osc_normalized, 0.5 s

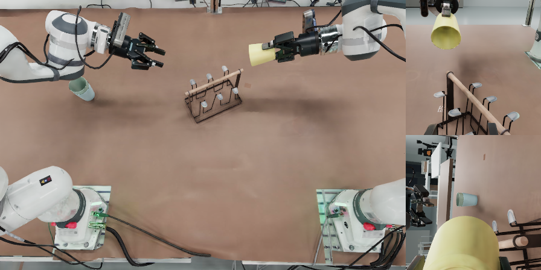R 516 -173 280, 1 95 -32, 8 -32 -94, 65. L 494 195 284, -11 -91 -40, -99 9 6, 45. Camera -45 25 1040, 32 3 -95, 0 -100 -3

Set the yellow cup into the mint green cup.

[-0.129, 0.269, 0.125, 0.275, 0.008, 0.002, 0.40, -0.025, -0.368, 0.093, -0.263, 0.005, 0.002, -0.07]
